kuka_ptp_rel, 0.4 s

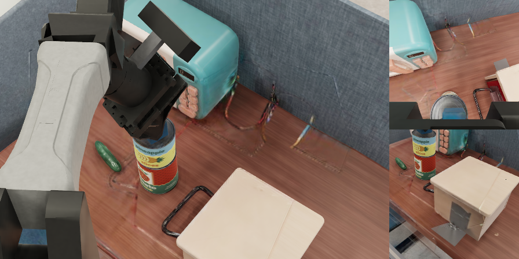R joints 36 93 84 -62 27 46, 301 156 163, 50 -20 -84, -27 -96 7, 28. Camera -11 -175 849, 43 34 -84, 62 -78 0

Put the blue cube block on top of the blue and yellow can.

PTP_REL {A1 0.01, A2 -0.02, A3 -1.33, A4 1.12, A5 0.09, A6 0.19}
GRIP(15.6)
